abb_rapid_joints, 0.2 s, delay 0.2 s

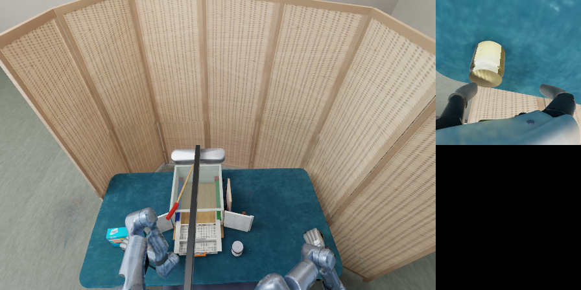R joints 34 -84 -55 -65 -40 94 -20, 313 -563 88, 16 -52 -84, 94 34 -3, 79, tips 7 84 133, 1 150 144, -13 85 74, -31 81 76, -47 82 64. L joints -88 -91 2 -119 -64 105 -9, 282 341 152, 21 1 -98, 48 87 11, 90, tips -13 70 135, -3 148 149, 13 71 73, 29 75 69, 47 77 66. Camera -111 -37 1283, 69 -1 -73, 0 -100 1
T_ROB_R: MoveAbsJ [33.7,-84.4,-55.3,-65.3,-40.0,94.0,-20.1], vmax, fine, tool0;
T_ROB_R: g_MoveTo 79.3;
T_ROB_R: Set_thumb [7.4,83.6,133.2];
T_ROB_R: Set_index [0.5,149.8,144.3];
T_ROB_R: Set_middle [-12.8,85.2,74.4];
T_ROB_R: Set_ring [-31.4,81.3,76.1];
T_ROB_R: Set_little [-47.4,81.7,64.2];
T_ROB_L: MoveAbsJ [-88.4,-91.0,2.1,-119.0,-64.4,105.4,-9.2], vmax, fine, tool0;
T_ROB_L: g_MoveTo 89.6;
T_ROB_L: Set_thumb [-13.4,69.9,135.1];
T_ROB_L: Set_index [-2.6,148.4,148.7];
T_ROB_L: Set_middle [13.4,70.8,73.5];
T_ROB_L: Set_ring [29.5,75.1,68.9];
T_ROB_L: Set_little [47.3,76.6,66.1];

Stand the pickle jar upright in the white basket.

T_ROB_R: MoveAbsJ [31.8,-85.4,-55.4,-61.0,-39.8,92.5,-19.3], vmax, fine, tool0;
T_ROB_R: g_MoveTo 77.4;
T_ROB_R: Set_thumb [7.4,83.5,133.2];
T_ROB_R: Set_index [0.5,149.9,144.3];
T_ROB_L: g_MoveTo 94.4;
T_ROB_L: Set_thumb [-13.4,70.1,134.9];
T_ROB_L: Set_index [-2.5,147.9,148.8];
T_ROB_L: Set_little [47.4,76.6,66.2];
